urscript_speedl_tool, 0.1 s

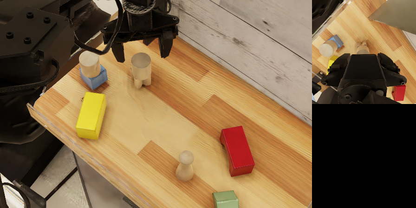R -20 555 417, 1 100 2, 99 -1 15, 50. Camera 637, 0 86 51, 100 0 0

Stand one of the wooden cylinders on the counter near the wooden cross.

speedl(in_tool([0.005, -0.003, 0.003, 0.00, -0.01, -0.02]), a=5)
rq_move(0)
